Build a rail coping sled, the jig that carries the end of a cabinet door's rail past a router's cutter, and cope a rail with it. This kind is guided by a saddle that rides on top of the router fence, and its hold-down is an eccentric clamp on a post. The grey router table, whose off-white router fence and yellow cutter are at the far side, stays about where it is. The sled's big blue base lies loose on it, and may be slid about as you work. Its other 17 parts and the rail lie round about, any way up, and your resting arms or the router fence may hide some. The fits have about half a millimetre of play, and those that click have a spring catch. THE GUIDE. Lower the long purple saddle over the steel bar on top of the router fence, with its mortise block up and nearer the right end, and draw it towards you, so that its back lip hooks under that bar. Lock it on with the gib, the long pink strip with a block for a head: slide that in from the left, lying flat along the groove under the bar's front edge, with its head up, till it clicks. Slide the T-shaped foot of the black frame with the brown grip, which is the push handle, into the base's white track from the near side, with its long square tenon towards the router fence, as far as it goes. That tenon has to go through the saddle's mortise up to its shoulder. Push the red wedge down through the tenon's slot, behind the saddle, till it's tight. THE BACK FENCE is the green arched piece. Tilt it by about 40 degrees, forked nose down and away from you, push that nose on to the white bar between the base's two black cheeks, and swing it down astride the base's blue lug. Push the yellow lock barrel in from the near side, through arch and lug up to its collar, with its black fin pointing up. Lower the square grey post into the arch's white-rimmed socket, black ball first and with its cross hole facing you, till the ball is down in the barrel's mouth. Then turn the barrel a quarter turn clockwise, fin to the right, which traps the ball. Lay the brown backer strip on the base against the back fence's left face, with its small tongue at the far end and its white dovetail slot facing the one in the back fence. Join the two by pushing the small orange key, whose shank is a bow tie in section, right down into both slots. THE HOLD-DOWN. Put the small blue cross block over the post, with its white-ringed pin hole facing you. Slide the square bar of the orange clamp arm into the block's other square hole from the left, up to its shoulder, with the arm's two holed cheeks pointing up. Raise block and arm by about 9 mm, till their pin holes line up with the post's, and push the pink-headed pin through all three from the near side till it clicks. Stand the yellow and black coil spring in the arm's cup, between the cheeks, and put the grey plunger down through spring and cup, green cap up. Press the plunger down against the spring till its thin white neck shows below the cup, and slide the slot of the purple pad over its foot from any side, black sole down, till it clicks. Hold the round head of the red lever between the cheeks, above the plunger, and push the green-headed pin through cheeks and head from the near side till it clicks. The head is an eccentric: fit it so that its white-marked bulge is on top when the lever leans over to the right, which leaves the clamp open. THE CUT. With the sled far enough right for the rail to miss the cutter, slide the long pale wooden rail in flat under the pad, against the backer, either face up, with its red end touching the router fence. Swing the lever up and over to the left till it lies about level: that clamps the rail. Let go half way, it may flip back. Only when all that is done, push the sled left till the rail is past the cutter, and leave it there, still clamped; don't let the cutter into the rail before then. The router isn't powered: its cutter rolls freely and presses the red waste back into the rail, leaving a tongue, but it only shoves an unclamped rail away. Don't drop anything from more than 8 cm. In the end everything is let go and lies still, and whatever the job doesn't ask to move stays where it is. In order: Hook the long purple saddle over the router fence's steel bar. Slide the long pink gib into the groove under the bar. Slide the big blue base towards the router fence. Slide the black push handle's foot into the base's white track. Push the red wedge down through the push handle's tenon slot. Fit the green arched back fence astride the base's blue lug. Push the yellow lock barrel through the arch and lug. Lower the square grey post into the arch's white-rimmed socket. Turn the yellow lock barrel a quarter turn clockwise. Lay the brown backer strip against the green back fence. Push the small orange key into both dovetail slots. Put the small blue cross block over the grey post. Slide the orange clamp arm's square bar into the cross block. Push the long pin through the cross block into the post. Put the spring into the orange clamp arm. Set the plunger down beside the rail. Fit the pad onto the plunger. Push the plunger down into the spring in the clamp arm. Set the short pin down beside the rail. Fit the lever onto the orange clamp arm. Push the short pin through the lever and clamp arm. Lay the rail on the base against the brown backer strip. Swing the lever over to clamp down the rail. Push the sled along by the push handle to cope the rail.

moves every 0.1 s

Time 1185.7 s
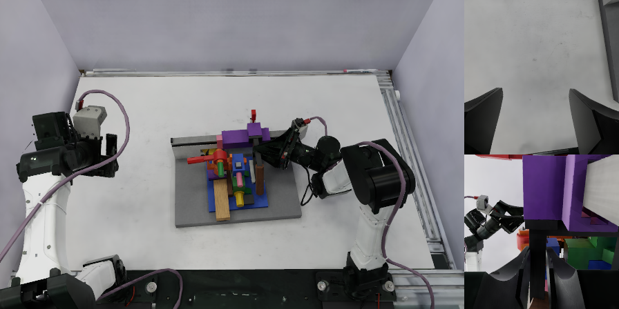C558 R516705379410499543500600501025 L417692360510577563599501484074

R498500499500500500519
R498498498
R498497498
R498497498
R498497497
R507497498
R517497498
